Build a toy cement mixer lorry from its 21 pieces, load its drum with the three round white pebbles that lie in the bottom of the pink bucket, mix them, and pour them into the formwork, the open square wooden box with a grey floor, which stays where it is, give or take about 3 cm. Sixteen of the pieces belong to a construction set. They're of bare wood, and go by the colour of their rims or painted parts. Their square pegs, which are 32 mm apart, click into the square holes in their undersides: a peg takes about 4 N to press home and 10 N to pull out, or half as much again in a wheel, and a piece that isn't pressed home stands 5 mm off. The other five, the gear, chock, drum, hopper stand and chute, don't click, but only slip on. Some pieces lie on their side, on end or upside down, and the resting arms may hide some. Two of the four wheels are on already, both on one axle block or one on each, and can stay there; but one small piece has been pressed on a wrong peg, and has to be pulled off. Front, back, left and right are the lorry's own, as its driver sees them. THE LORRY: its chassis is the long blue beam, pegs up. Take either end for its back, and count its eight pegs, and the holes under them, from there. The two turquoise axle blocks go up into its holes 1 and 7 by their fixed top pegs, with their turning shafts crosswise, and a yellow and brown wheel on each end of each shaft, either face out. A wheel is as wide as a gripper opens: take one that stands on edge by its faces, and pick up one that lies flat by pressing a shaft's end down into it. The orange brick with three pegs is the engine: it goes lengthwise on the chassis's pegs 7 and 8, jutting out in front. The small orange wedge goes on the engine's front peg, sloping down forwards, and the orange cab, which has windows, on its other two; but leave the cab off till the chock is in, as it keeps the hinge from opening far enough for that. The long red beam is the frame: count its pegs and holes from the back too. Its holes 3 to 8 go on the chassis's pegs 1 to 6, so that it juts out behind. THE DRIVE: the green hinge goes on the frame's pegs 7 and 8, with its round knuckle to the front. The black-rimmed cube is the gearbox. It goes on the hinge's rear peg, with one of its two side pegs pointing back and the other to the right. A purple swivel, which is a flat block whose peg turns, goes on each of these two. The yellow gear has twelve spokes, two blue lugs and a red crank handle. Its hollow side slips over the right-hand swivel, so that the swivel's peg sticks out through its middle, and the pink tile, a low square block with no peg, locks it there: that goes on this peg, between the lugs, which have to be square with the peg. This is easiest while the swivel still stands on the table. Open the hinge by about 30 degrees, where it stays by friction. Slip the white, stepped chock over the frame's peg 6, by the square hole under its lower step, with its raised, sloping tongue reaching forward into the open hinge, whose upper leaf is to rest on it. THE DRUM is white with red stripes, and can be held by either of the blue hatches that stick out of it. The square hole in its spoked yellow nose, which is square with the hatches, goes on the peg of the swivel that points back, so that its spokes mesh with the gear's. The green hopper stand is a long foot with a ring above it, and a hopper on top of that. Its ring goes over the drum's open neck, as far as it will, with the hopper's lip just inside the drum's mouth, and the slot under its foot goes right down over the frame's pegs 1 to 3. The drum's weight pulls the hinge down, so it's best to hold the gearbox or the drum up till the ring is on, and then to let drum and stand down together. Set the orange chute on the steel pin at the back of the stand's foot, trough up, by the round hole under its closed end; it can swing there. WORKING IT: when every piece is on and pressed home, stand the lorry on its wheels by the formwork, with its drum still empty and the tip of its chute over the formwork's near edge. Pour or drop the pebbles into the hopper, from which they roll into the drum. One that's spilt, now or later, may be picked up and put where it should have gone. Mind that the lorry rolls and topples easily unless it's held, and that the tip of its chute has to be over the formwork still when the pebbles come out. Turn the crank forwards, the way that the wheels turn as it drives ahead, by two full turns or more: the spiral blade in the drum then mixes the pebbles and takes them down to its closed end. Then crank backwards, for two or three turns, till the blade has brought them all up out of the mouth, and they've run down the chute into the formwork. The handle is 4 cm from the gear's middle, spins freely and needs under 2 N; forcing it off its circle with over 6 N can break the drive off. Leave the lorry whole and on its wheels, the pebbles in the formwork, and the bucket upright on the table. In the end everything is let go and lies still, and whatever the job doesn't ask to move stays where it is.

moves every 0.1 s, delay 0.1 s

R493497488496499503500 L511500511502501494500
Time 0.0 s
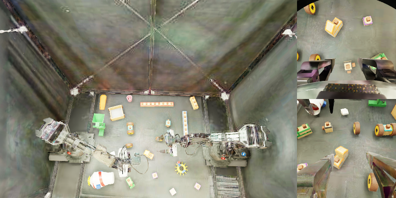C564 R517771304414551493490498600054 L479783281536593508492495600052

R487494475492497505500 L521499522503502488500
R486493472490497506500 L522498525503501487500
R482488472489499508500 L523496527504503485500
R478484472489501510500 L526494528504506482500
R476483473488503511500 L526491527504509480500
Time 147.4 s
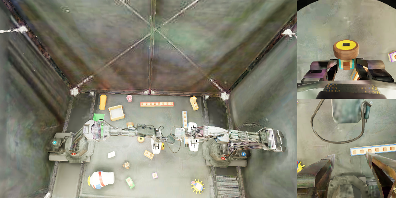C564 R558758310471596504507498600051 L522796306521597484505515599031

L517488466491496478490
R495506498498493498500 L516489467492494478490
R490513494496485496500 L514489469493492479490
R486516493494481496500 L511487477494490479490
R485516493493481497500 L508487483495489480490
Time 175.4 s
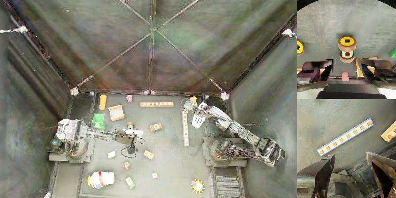C564 R573757343479596519548493587051 L475791335491587548599503512048

L495508507
L495506505
L495506504
L496505504
L497504504
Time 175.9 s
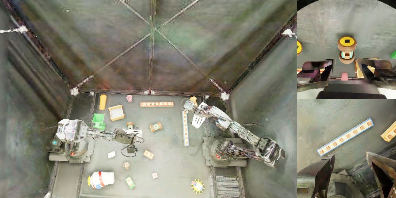C564 R573757343479596519548493587051 L475792336491587548599503512048

L496504504
L497504503
L498503502
hold
hold
hold
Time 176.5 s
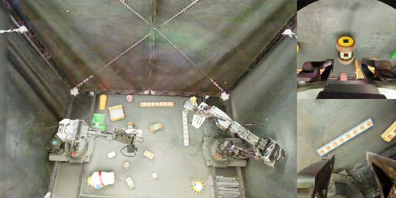C564 R573757343479596519548493587051 L474793337490587549599504513048

hold
L499506503
L499511507
L499514509
L499515509
L499510505
L499509504
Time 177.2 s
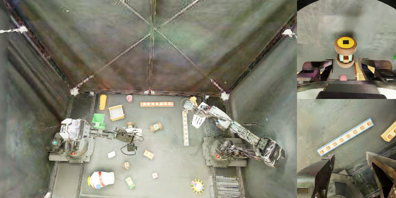C564 R573757343479596519548493587051 L473798340490587548599504513048

L500509504
L499510505
L499506504
L499506503
L499506503
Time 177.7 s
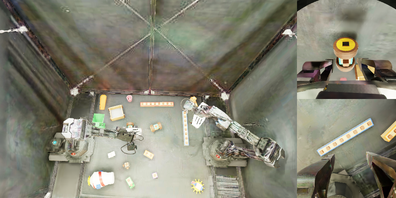C564 R573757343479596519548493587051 L473802342490587549599504513048

L499507503
L499507503
L500506503
L500503501
hold
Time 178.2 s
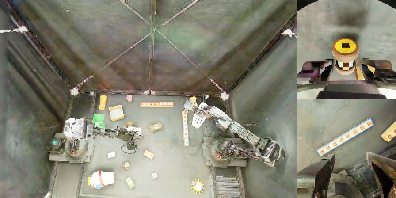C564 R573757343479596519548493587051 L473804343490587549599504513048

hold
hold
L500500500501500500460
L500500500501500500460
L501500499500500500465
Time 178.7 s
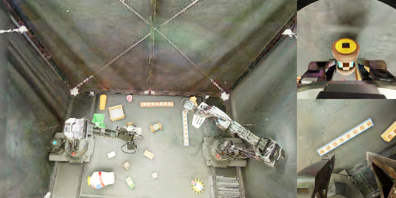C564 R573757343479596519548493587051 L473804343490587549599504513031

L500500499500500500470
L501500499500500500470
L500500499500500500470
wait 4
L503487498500501500490
L506472496499502500490
L521469490498508499490
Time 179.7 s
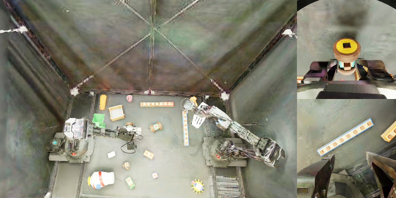C564 R573757343479596519548493587051 L472802343488587549599507513031

L535471484498513497490
L528480487498510497490
L530486484498511497490
L535490483498513497490
L539492480498515498490
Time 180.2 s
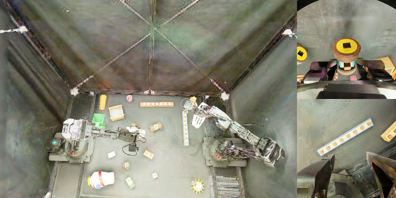C564 R573757343479596519548493587051 L483796337496588547600506497031

L540493477498516498490
L540493475497516498490
L537493476498515498490
L536492474498515498490
L538491473498516498490
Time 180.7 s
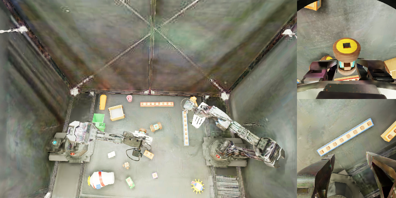C564 R573757344479596519548493587051 L496795328506590544597505476031

L536491474498515498490
L535491473499515497490
L536491471499516497490
L534491471499516497490
L535493471499516497490
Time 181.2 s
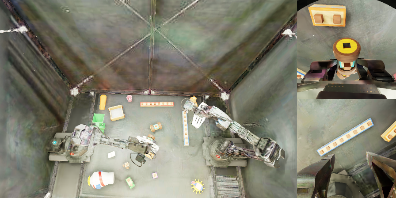C564 R573757344479596519548493587051 L511794316517591539588504452031

L536493471499516497490
L534494473499515497490
L535494471499516496490
L536494470499517496490
L534493471499515496490
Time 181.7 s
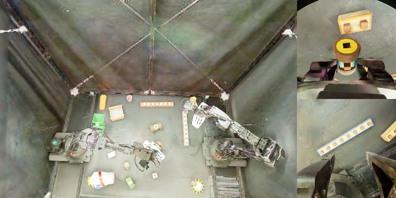C564 R573757344479596519548493587051 L524796305526591533574503433031

L532494469500515496490
L533493468500516496490
L531493469500516496490
L530492468500516495490
L531491467500516495490
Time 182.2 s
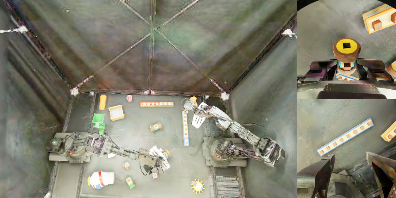C564 R573757344479596519548493587051 L535798293535590526557502418031

L528491469500515495490
L524492471500513495490
L521492475500511494490
L518492479500510495490
L516492483500508496490
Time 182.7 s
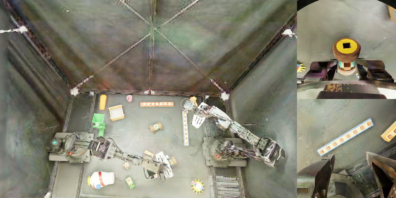C564 R573757344479596519548493587051 L543800282541589520541502409031

L512492488500505496490
L509494491500503496490
L507495493500503496490
L507494495500502496490
L506496496499502497490
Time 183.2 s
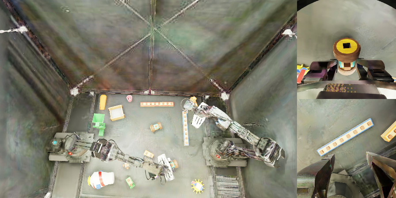C564 R573757344479596519548493587051 L546803279544588519537501407031

L504498496
L504497496
L503494497
L503492498
L503491498
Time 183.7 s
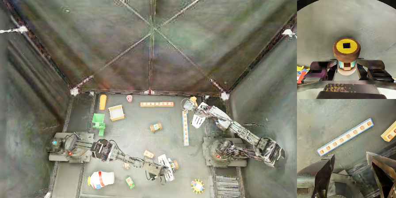C564 R573757344479596519548493587051 L546804279544588518536501407031

L503492498
L503492498
L502493499
L502493499
L502493499
L502493499
L502493499
L502494498
L502494499
L502495499
L502495499
L501496500
L501496499
L500497500
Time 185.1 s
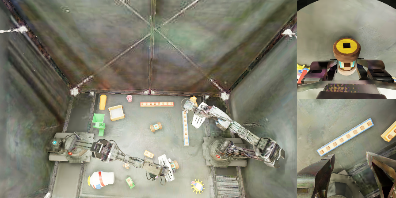C564 R573757344479596519548493587051 L547804279545587518536500407031

L500499499
hold
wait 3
L500502502
L500504502
L499506501
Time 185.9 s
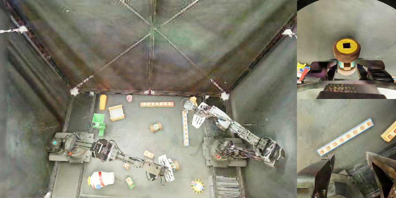C564 R573757344479596519548493587051 L547803278546587517536500407031

L499508502
L498511501
L497513502
L497514501
L496516502
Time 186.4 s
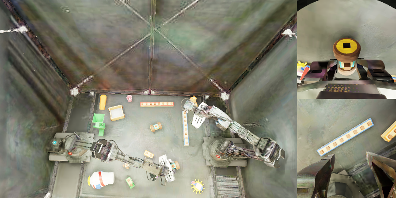C564 R573757344479596519548493587051 L548803278548586517535499406031

L496515502
L496515502
L495515502
L495515502
L496514502
L496513502
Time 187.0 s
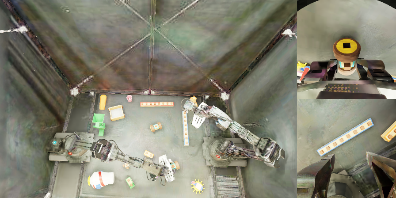C564 R573757344479596519548493587051 L548803278548586517535499406031

L496512502
L497510501
L498507501
L498507501
L500500500500500500490
L500500500
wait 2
R497505497501492498500 L500500500500500500514
R495511495501484496500 L500501500500500500514
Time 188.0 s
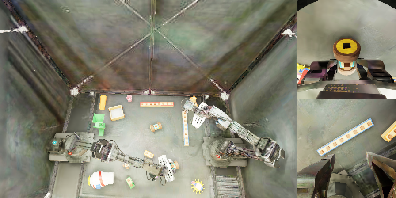C564 R572757344479596519547493588052 L547805278547587517536499407032

R495516493501480494500 L500501500500500500512
R496520492501479493500 L500498500
R497521492501479493500 L496490498
R498521492500478493500 L493480497
R499520491500478493500 L490472496
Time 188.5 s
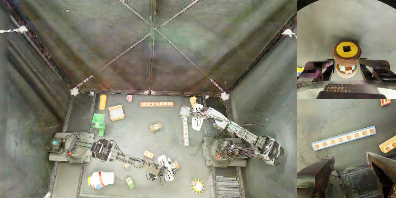C564 R570762342481597515515487598052 L546806279545587518536501407043

R499520491500479493500 L490464493
R499520490500479494500 L490463492
R499520490500478494500 L490464493
R500519490500478494500 L493472494
R500520489500479494500 L497480496
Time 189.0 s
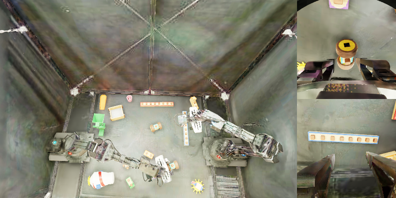C564 R570769339484598512481485597052 L541797276545587518536501407043

R501520489500479494500 L500486498
R501520489500478494500 L501487498
R502519490499478494500 L501486498
R503519489499478494500 L501489498
R503520489499479494500 L500493498
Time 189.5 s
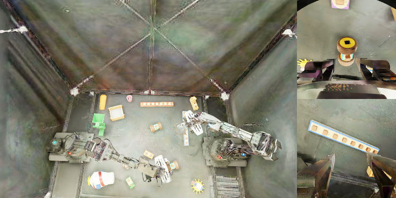C564 R569775336487599508449487585052 L541794276547587518536500407043

R503519488499478494500 L500497499
R503519488499478494500
R504519488499479494500
R504519488499478494500
R505518488499478494500
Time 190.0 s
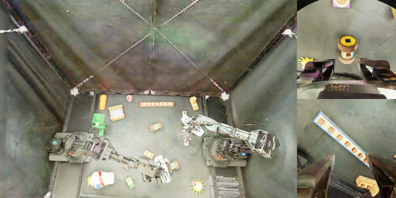C564 R569781332491600505423490563052 L541793276547587517536499407043

R506519488498478494500
R506518488498478495500
R507518488498478495500
R507518487498478495500
R508518487498479494500
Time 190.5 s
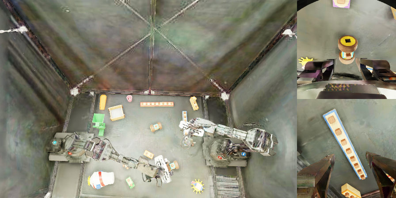C564 R570786329495600502407494537052 L541793276547587517536499407043

R508518487498479494500
R508519487498479495500
R509519489498481495500
R508515492498488496500
R507514493498493496500
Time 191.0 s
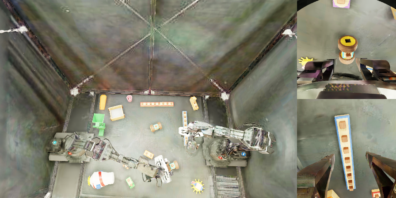C564 R571792326499600500400499506052 L541793276547587517536499407043

R507514494499496497500
R506514494499497497500
R506514495499497497500
R507514495499497497500
R507513495499497497500
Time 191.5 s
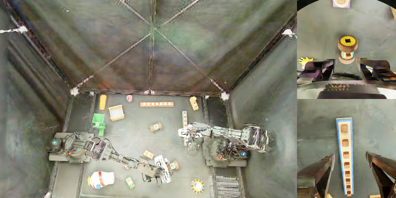C564 R571796325500600500400500503052 L541793276547587517536499407043

R508511495498497497500
R507508496499497497500
R507506496499499498500
R507505496
R507505496499499497500
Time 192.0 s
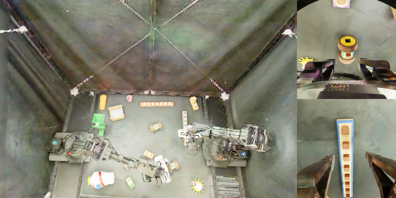C564 R571798325500600500400500501052 L541793276547587517536499407043

R507505496499499497500
R506504497
R504502498
hold
hold
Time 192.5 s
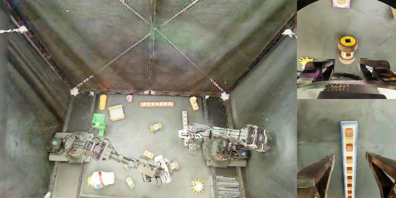C564 R573799324502600499400502501052 L541793276547587517536499407043

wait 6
R499507500
R499513500500501500500
R499510500
R499510500
R499511500500502501500
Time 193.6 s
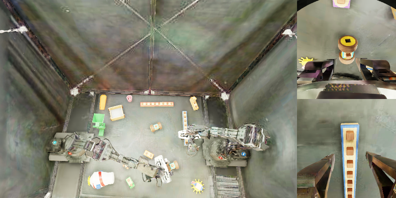C564 R573803324502600499400502500052 L541793276547587517536499407043

R499511500
R500507500
R500506499
R500507499
R499508500
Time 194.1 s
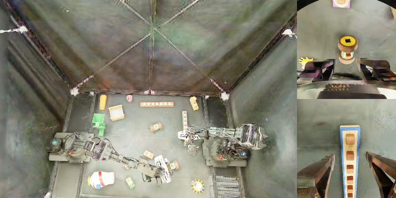C564 R573806324502600499400502500052 L541793276547587517536499407043

R499508500
R499506499
R500503499
hold
hold
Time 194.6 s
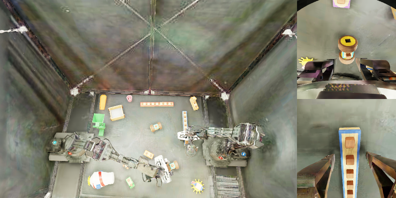C564 R573808324502600499400502501052 L541793276547587517536499407043

hold
R500500500500502500460
R500500500500502500460
R500500500500501500462
R500500500500500500471
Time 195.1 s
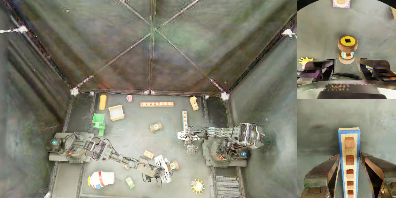C564 R573808324502600499400502502031 L541793276547587517536499407043

R500500500500500500471
R500500500500500500471
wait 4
R498487500 L492490502496493500500
R496474500500499500490 L484479503491487499500
R484467495501496501490 L477472504489483499500
R473467491501493502490 L475471505489483499500
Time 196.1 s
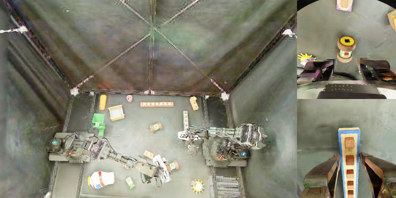C564 R573803323504600498400504501031 L537788277546587516547491412043

R465473484501491502490 L475476505490484499500
R462477481501490503490 L477480504491485499500
R465483481501491502490 L481484503492488500500
R467484479501491502490 L480485502492488500500
R467484476501491502490 L479486503492487500500
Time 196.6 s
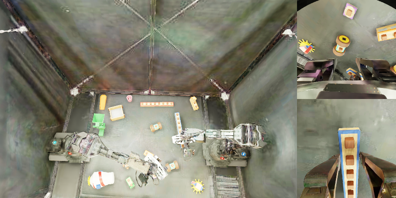C564 R560796314504600499401504488031 L527778278544589514565479427043

R469485476500491502490 L480487503492488500500
R470485473500491502490 L479488503492489501505
R471485471500492502490 L478488503492488501505
R472485470500492502490 L479490504493488501500
R474486468500491502490 L477489504492487501500
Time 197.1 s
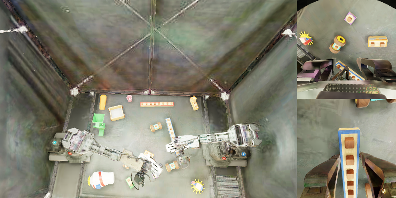C564 R549792302504600500403504475031 L518770280542590511577471443048

R475486466500491502490 L474489504491485501500
R479488471500493502490 L479492503493488501500
R483494477500495503490 L476492504492487501500
R485499481500496503490 L471491504491484502500
R488507488500497503490 L466489505489482502500
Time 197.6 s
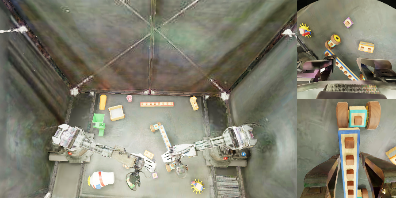C564 R544790291504600500406504466031 L508764281540591508586465462048

R492513494 L465491505489482502500
R494508499 L464493504489482502500
R497503500 L464495505490481503500
R498498500 L464496504490481503500
R498498500 L463497503489482503500
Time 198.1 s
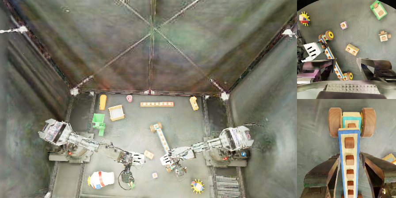C564 R542794289503600500407503464031 L493757284538592504592462495048

R498497500 L462499503489483504505
R498497500 L463501503490482504505
R498497500 L463503504490481505500
R498497500 L463504503490482505500
R499498500 L463505502490482505500
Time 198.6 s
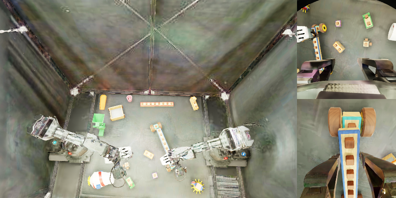C564 R542794289503600500407502464031 L474753286535594498589467530051

R498497500 L463507502490482506500
R499498500 L477508501494489505500
R499498500 L480509501495490505500
R498498500 L479511501495489505500
R499498500 L479509501494488505500
